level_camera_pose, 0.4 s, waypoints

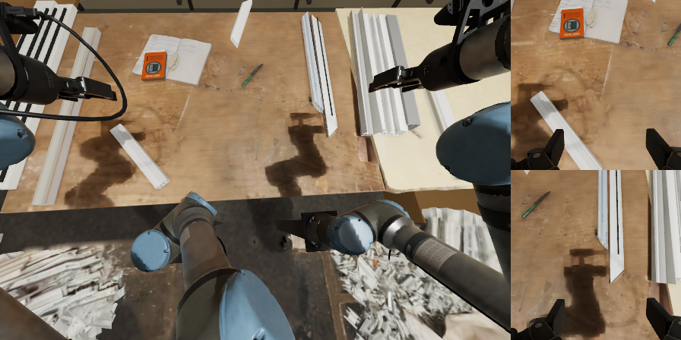R 354 346 328, -4 89 46, 100 2 5, 87. L -379 350 286, -2 88 48, 100 0 4, 88. Camera 737, 3 96 28, 100 -3 0
R588586332496589546600502505087 L405588322498588548600500504088

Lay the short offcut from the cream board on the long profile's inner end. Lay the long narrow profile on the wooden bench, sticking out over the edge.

R625598340497591541600502503087 L375600338497587549600500505088
